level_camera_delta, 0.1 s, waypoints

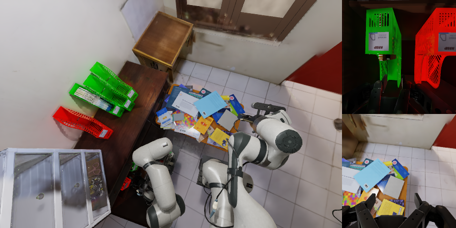R 350 729 187, 16 87 46, 96 -2 -29, 89. L -579 1254 -225, -89 13 43, -43 0 -90, 38. Camera 1128, -14 95 29, 99 15 0

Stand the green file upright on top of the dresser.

L463502517499500500499
